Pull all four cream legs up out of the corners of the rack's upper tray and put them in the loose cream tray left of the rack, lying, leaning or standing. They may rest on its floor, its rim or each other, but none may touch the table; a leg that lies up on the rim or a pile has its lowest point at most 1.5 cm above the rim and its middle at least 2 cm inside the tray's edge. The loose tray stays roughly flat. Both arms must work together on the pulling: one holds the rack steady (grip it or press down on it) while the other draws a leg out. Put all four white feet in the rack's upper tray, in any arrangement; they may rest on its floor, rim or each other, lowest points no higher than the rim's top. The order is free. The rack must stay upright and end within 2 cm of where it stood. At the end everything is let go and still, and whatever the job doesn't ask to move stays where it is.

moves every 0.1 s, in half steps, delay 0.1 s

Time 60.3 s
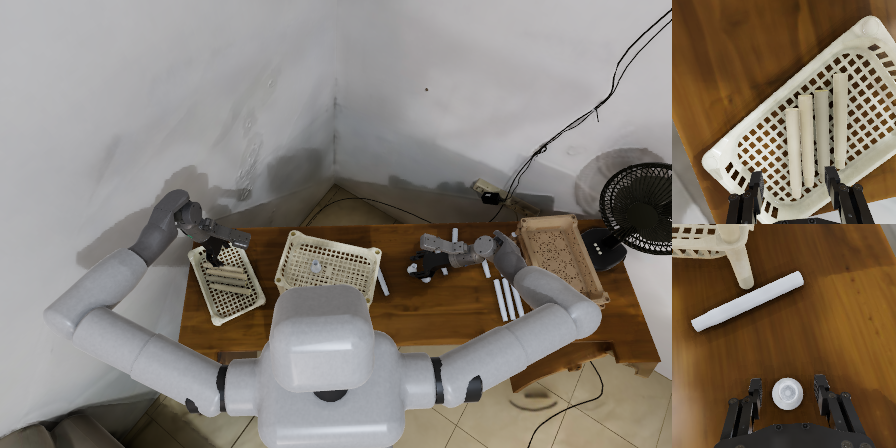C562 R562803373430571508512500599047e620703309 L416782371517599498485500401055e379691301

hold
hold
hold
R498500500500502500460
R498500500500500500460
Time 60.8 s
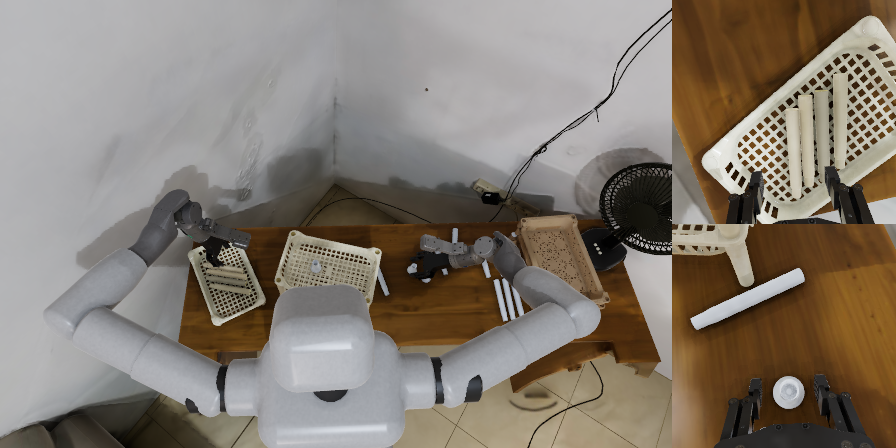C562 R562804373430571508512500599041e620703309 L416782371517599498485500401055e379691301

R500500500500500500466
R502500500500500500485
R500500500500500500485
R500500500500500500485
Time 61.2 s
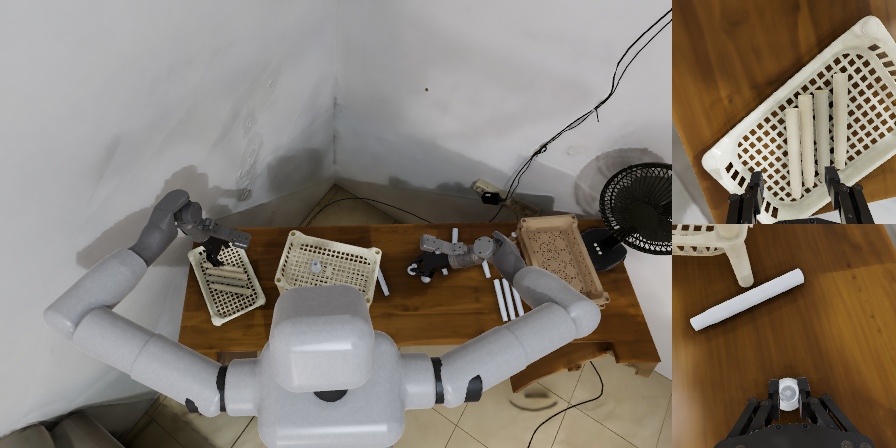C562 R562804373430571508512500599016e620703309 L416782371517599498485500401055e379691301

R485484508502500502490e500498500
R445440528505500507490e500490500
R397380548508498515490e500482500
R361326548510494519490e500474498
R348296527512490519490e502468496
